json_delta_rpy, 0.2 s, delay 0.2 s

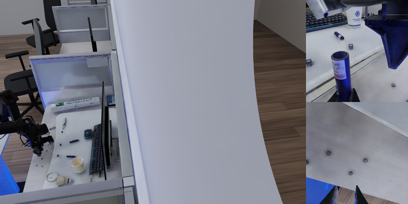R 331 -107 87, -2 -2 -100, 41 -91 1, 20. L 329 -16 80, 71 -70 -9, -70 -71 1, 12. Camera 874 -1278 1305, 13 79 -60, 99 -16 0

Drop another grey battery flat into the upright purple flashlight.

{"right": {"position": {"x": -0.1, "y": -5.2, "z": -7.0}, "rotation": {"roll": 0.0, "pitch": 0.0, "yaw": 0.4}, "grip": 0.24}, "left": {"grip": 0.00}}
